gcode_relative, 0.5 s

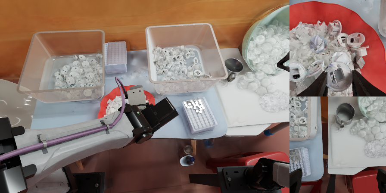R 274 -353 314, 47 0 -88, 2 -100 1, 89. L 242 81 96, 62 7 -78, 19 -98 6, 28. Camera 23 78 652, 44 -4 -90, -4 -100 2

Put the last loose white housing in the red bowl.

T1 G91 G1 X0.0 Y0.0 Z0.0 A0.0 B0.0 C0.0 S89.6
T2 G91 G1 X-9.1 Y-4.8 Z-11.2 A0.9 B0.6 C-1.9 S22.7
